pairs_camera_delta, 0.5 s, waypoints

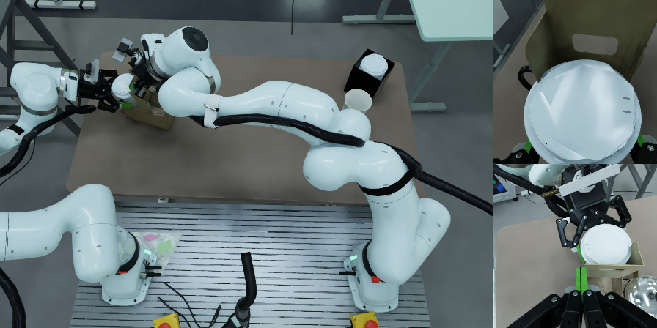R -343 -233 1143, -66 19 73, 21 -88 42, 0. L -394 -239 1273, 88 8 47, 12 92 -37, 89. Camera 1164, 0 -43 -90

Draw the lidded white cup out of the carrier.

R: position x=+1 y=+3 z=+5 rotation rx=-0.1 ry=+0.1 rz=-0.2 grip=+1 | L: position x=-1 y=+0 z=+0 rotation rx=+0.0 ry=+0.2 rz=+0.0 grip=-11
